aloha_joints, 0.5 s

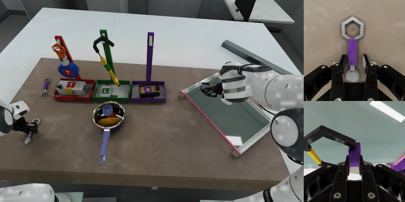R joints 0 15 1 -124 76 155 81, 654 -357 80, 50 42 -76, -57 82 8, 19. L joints 7 -10 24 -158 2 154 29, 339 626 15, 7 0 -100, 6 -100 0, 41. Camera 5 0 851, 57 -2 -82, 4 -100 5
[0.125, -0.172, 0.411, -2.766, 0.032, 2.694, 0.500, 0.46, -0.009, 0.254, 0.024, -2.158, 1.326, 2.704, 1.417, 0.22]

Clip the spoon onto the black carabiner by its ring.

[0.126, -0.172, 0.410, -2.753, 0.035, 2.681, 0.499, 0.46, -0.009, 0.254, 0.024, -2.158, 1.326, 2.704, 1.417, 0.00]
